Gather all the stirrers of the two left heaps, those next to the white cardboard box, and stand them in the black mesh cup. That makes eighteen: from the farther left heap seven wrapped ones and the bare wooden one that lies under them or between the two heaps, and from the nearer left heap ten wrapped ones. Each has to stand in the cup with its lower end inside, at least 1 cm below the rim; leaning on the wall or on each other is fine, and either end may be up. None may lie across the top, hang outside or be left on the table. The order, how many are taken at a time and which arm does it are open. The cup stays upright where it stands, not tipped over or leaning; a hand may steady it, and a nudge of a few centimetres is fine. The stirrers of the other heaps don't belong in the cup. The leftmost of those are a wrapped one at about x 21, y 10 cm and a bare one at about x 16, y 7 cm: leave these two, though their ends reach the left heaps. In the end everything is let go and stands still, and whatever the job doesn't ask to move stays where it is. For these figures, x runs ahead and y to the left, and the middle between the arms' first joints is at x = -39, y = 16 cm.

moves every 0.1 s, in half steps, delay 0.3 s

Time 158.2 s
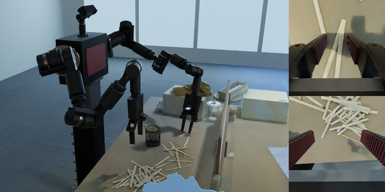C520 R493677585501600502465503406087e441646575 L563714686479592466415500553040e532619779

L502504506500502500500
L503508509500504500500
L503512508
L501516502
L499514498
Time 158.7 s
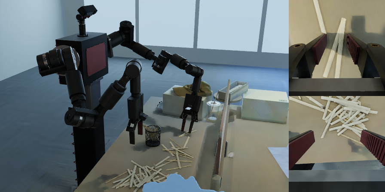C520 R493677585501600502465503406087e441646575 L564715688479592466416501554040e532620779

L499508498
L496504506509500495500
L494502513516500490500
L493502511513504489500
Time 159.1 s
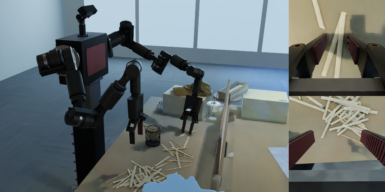C520 R493677585501600502465503406087e441646575 L564717688479592466416500554040e531620777

L493502511512502492500
L494502513514500491500
L494502513514502491500
L496502508508502493500
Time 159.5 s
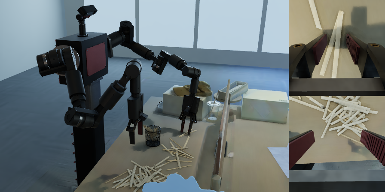C520 R493677585501600502465503406087e441646575 L562718689485596475415500553040e531619777

L496502506509502495500
L494502508509502495500
L494500506509500495500
L496502508509502495500
